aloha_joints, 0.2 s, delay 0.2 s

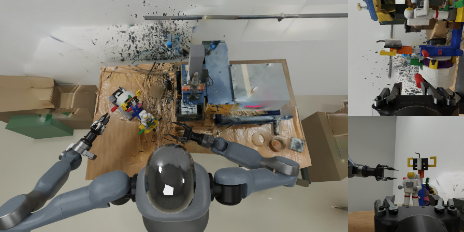R joints -39 28 -42 111 39 37 -12, 326 13 195, 34 93 12, 94 -34 6, 71. L joints -7 20 85 -110 32 -18 -47, 388 367 251, 85 -52 -5, -4 4 -100, 40. Camera -16 -15 1283, 36 1 -93, -1 -100 -1
[-0.127, 0.344, 1.475, -1.928, 0.553, -0.319, -0.822, 0.39, -0.675, 0.485, -0.736, 1.937, 0.685, 0.651, -0.206, 0.68]

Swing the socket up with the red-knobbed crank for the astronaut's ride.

[-0.127, 0.302, 1.522, -1.890, 0.561, -0.285, -0.894, 0.38, -0.733, 0.494, -0.667, 1.937, 0.681, 0.633, -0.234, 0.69]
